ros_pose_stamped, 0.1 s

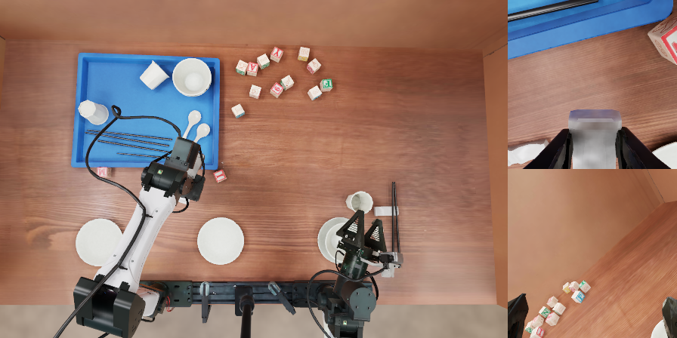R 234 -309 201, 94 -33 1, -25 -73 -63, 91. L 317 158 88, -1 1 -100, -27 -96 -1, 28. Camera 296 -4 940, 8 -3 -100, 2 -100 3
right_pose: {position: {x: 0.2343, y: -0.3092, z: 0.2009}, orientation: {x: -0.614, y: 0.345, z: -0.699, w: 0.124}}
right_gripper: {position: 0.0910}
left_pose: {position: {x: 0.3171, y: 0.1581, z: 0.0879}, orientation: {x: -0.991, y: 0.135, z: 0.005, w: 0.005}}
left_gripper: {position: 0.0276}

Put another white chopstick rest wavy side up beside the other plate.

right_pose: {position: {x: 0.2343, y: -0.3092, z: 0.2009}, orientation: {x: -0.613, y: 0.345, z: -0.700, w: 0.124}}
left_pose: {position: {x: 0.3043, y: 0.1267, z: 0.0801}, orientation: {x: -0.977, y: 0.215, z: 0.018, w: 0.003}}
left_gripper: {position: 0.0000}
